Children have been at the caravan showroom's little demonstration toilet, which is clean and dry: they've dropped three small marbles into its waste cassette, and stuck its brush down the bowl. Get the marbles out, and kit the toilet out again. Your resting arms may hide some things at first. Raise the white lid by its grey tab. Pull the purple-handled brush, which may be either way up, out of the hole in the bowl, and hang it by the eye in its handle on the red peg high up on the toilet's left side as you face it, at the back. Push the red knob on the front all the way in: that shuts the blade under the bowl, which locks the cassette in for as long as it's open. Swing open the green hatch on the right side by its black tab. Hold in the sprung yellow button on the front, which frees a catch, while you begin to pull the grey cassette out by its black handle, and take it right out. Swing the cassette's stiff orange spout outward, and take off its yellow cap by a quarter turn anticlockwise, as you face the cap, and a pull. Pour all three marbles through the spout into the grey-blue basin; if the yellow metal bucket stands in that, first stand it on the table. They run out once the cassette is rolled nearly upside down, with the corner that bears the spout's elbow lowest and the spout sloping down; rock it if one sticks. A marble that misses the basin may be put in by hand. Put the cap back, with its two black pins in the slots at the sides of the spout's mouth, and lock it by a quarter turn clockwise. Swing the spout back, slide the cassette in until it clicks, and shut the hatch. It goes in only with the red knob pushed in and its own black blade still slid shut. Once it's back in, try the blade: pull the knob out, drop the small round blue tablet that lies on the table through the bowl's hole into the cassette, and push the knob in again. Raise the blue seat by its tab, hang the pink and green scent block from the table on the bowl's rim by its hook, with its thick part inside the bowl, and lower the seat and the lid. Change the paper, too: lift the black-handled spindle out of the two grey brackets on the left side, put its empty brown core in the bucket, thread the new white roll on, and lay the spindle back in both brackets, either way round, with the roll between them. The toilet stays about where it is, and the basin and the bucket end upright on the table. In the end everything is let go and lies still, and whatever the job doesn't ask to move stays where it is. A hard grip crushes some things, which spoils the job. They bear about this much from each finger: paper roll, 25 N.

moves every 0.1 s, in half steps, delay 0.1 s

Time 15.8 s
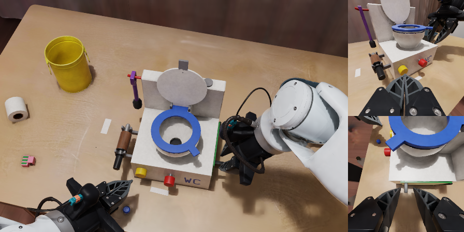C558 R526681333457590508518499598027e586611257 L477682322562543566573500431000e376604287

R495510497500502500479
R500502498500500500489
hold
hold
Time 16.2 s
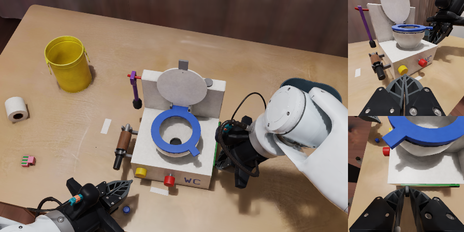C558 R525684333457590508518500598008e585612258 L477682322562543566573500431000e376604287

hold
R506502500499494496500
R512502499499486494500
R538500505499458480500
R562502509500432467500
R572500525507422461500
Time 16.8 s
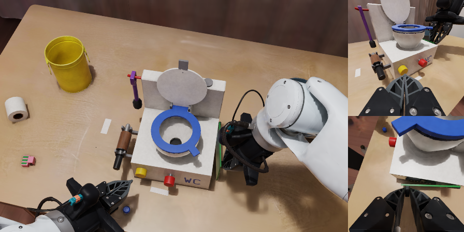C558 R528684333462592502502499600008e584610260 L477682322562543566573500431000e376604287

R573500535512418460500
R564498548519416460500
R556496556524416463500
R544496565531418469500e499464513
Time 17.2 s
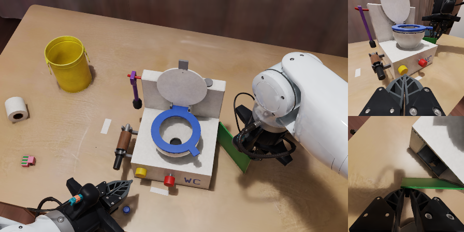C558 R545684340496600498437499578008e579603270 L477682322562543566573500431000e376604287

R534496570533418475500e506470500
R520496571530414482500
R509496574528416489500
R494496574522418496500
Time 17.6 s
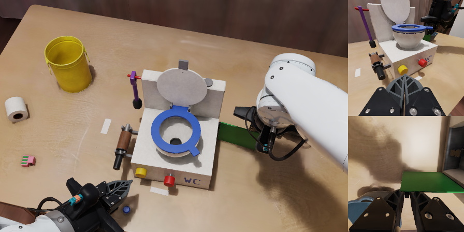C558 R551684354507598521405500532008e580599271 L477682322562543566573500431000e376604287

R485496572516416500500
R472496569513416503500
R464496567511412503500e444464556
R466496552509424502500e440468555
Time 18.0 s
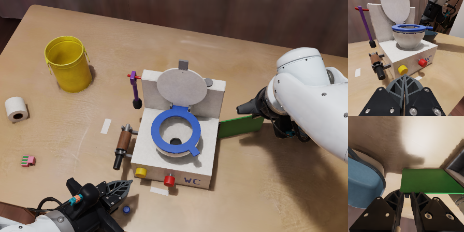C558 R549684368492594534402500478008e578597273 L477682322562543566573500431000e376604287

R473496538506434499500e441478550
R486498518501462498510e462488530
R496496507500490498510
R499496502500500500507
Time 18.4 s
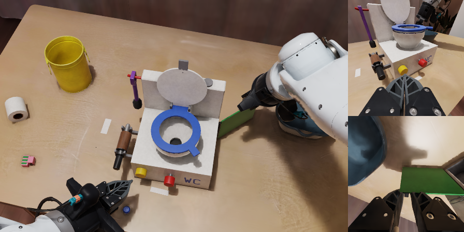C558 R543684375477592532419500442013e569593281 L477682322562543566573500431000e376604287

R503496503
R503496503
R501496504
R501498504
R505480495
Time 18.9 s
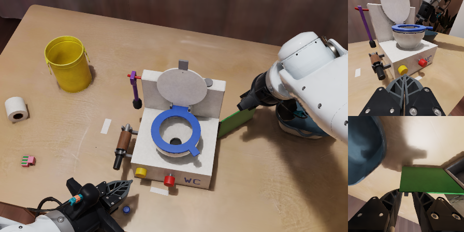C558 R543684375477592532418500442017e569593281 L477682322562543566573500431000e376604287

R509462487
R513444472495522514500
R511438456490546527500
R505448445484564541500
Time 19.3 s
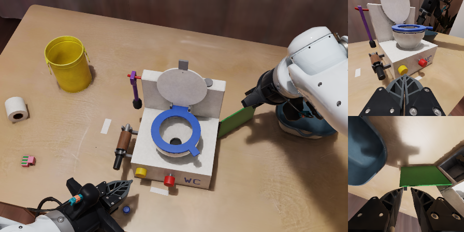C558 R545676371475591532412493452017e575590276 L477682322562543566573500431000e376604287

R493464442478574551500
R486486438471574555505
R486496436465574556505e538506445
R483506440456576555500e526502458
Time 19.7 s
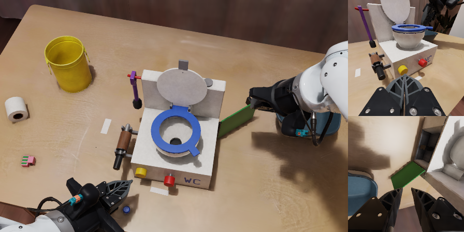C558 R544669361461586534410457505020e587593263 L477682322562543566573500431000e376604287

R483514440450576554500
R476518448444572554500
R477528450441566550500
R476534463439562544500
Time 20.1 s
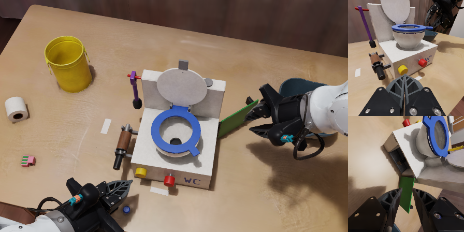C558 R539670350445579529450442564021e590594257 L477682322562543566573500431000e376604287

R475538465437558543500
R468538473432554540505
R465540478427552537505
R452546492445540527500e468550529
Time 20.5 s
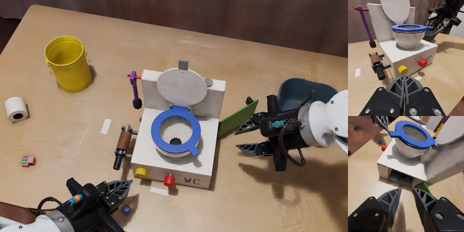C558 R534677344432571518501476597024e588600259 L477682322562543566573500431000e376604287

R446554499461526516500e464552528
R461534500480512509500
R487512499495502503500
hold
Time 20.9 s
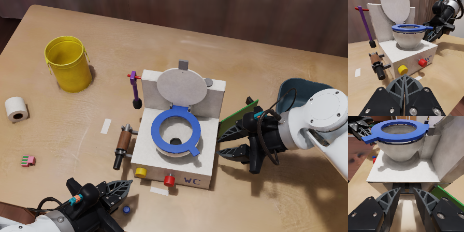C558 R525684343427567513518500598026e583607264 L477682322562543566573500431000e376605287

hold
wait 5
R486512502 L511508510
R470524506 L521514519
R456538505 L527518524
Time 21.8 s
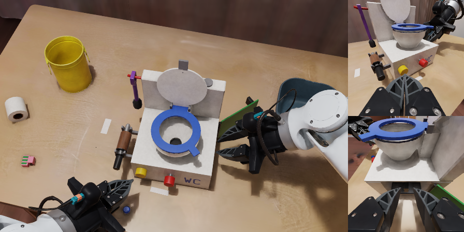C558 R524686344427567513518500598026e582608265 L478683323562543566573500431000e377605288

R450544507500500500500 L527518524
R463536501 L518510520
R477522500 L508502515
R494510501 L503500514
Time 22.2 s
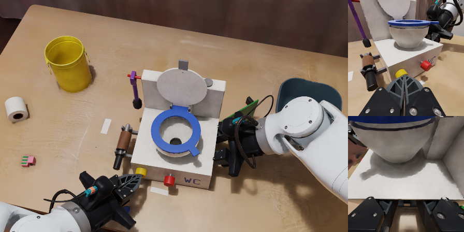C558 R516692345426566513518500598026e578611268 L482686327562543566573500431000e381608292

R496504499 L503498518
R500504500502500500474 L503498514
R500504500502500500474 L502498508
R500502498500500500487 L501498506
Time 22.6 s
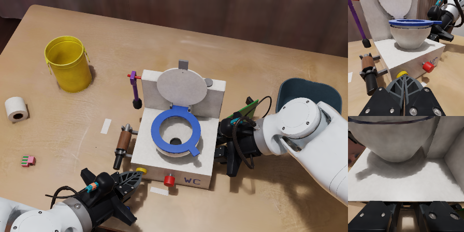C558 R515693345426566514518499598013e577612268 L482687328562543565572500431000e381608292

R502502500500500500489 L501498506
R502502500500500500489 L501498506
R500502500500500500489 L501498504
R508502498 L501498506
R517500496 L499498504
R515500496 L499498504
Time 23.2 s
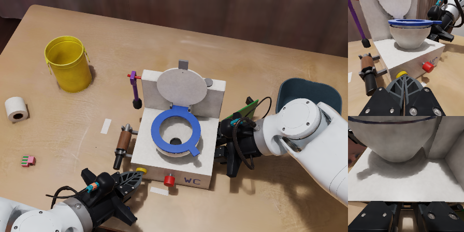C558 R516693345426566514518499598012e577612268 L482687328562543565572499431000e381608292

R508502500 L499498504
L499498504
L499498504
L499498504
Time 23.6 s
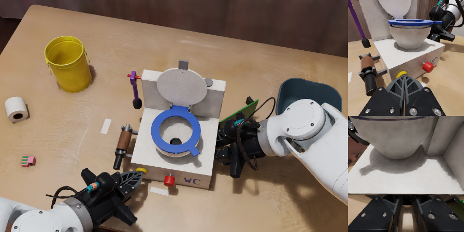C558 R517693345426566514518499598012e578612267 L482687328562543565572500431000e381608292

L499498504
L499498504
L499498504
R515500496 L499498504
R528500495 L499498504
R551500491 L499498504
R567500487 L499498504
R581502487 L498498492
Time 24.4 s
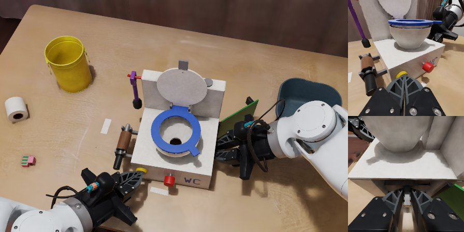C558 R522693344426566514517499598012e579612266 L482687328562543565572500431000e381608292

R583502487 L495498481
R583500487 L496480460502510500514
R583500485 L496464445502520501507
R583500485 L504432468505538503507
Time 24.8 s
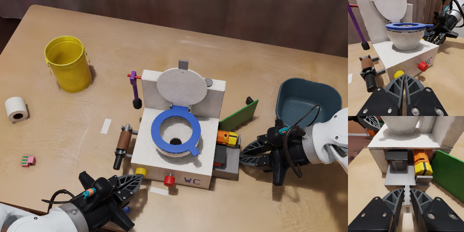C558 R540694340426566513518500598012e582611263 L482683324565542563569502428006e378605290

R581498487 L512406491505552505500
R561454488503502497490 L514388515512552505511
R539410492507504494490 L521386517512552505509
R519370493520506480490e570432404 L527390518514548505514
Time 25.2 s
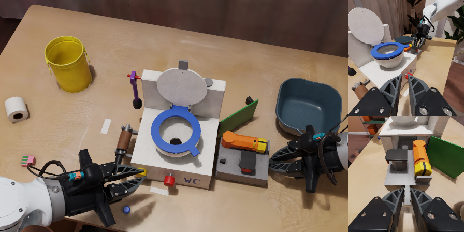C558 R555690336428568514519500598012e586608257 L485666321582543537538507408015e369593282

R507358488527508468490e568428379 L532390521514546505511
R494344477528504466490 L540398519515544509516
R488348470525500467490 L547400521517540510511e522492538
R484354463518498466490 L560406516516536513517e535492555
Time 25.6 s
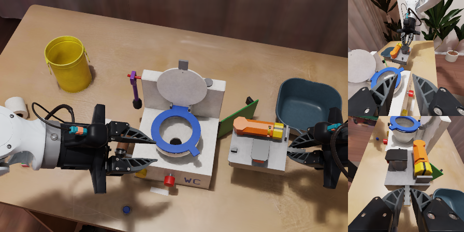C558 R558664332447580528522481596012e598594237 L492645324588546512504517402035e370587283

R485358458512500466490 L566412516514530513512
R482376461510500473490 L576424514515522517518
R483394465507498478490 L583432516517516518513
R489440482505498486490 L592444512514508521515
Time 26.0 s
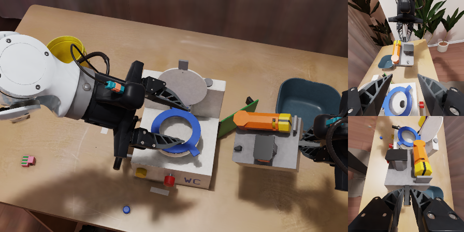C558 R556640323466588533518472594012e600587226 L505629328583556501484526405057e380583296

R494472500505498497490 L597456514513500526509
R498494500 L602470513511492528506
R498494500 L602480513511486528500e633470559
R498494500 L578490505507488521500e607480539
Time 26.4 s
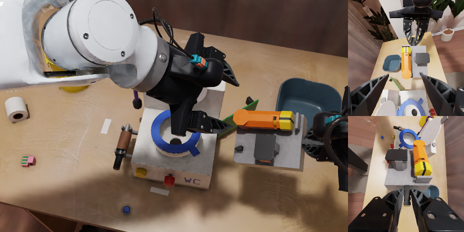C558 R555635322469589534516469594012e600586225 L525621332570571510482530406069e401575310

R498494500 L557496498502492514500
R498496500 L525504502500496508500
L510502498
L498504499
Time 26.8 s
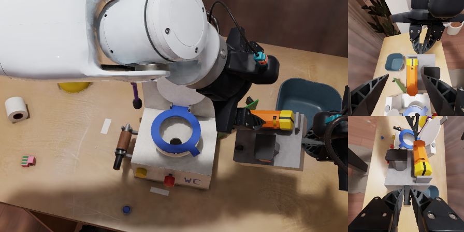C558 R555635322469589534516469594012e600585225 L535620333563576515484531406069e416572315

L497504497
L499504496
L500504498
L500504498
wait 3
L506510500
L515518502
L524530504500498502500
L531536507501498504500e538488505
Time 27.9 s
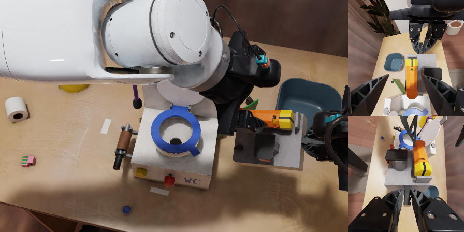C558 R555635322469589535516469594012e600585225 L536623333563576515484531406069e417572316

L526534506e536482503
L519524510
L513512511501498504500
L511504512500498506500
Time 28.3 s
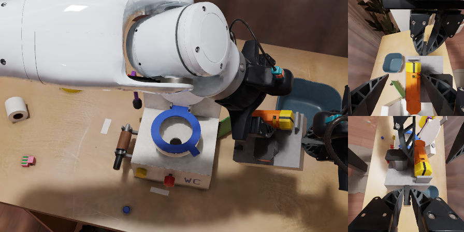C558 R555635322469589535516469594012e600585225 L541628334561578515484531406069e424570316

L513498528501496512500e542462493
L517494543504494517500e559450489
L506488564508490525500
L495488576510488531500
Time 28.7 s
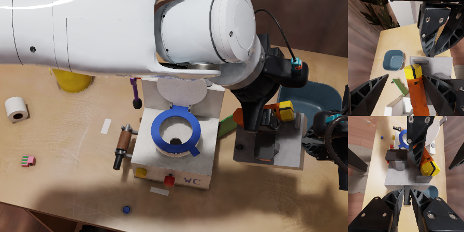C558 R555635322469588535516469594012e600585225 L544629339552584516483529406070e432565315

L480494575509490520500
L466500569507492511500
L450512554502498500500e472484497
L443518542499502490500e443494502
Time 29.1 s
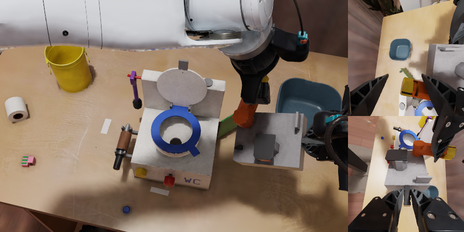C558 R555635322469588535516469594012e600585225 L540629350541589521483530406070e440560313

L436526523499502488500
L437534504497502488500
L446536481498502490500
L453536469498502490500
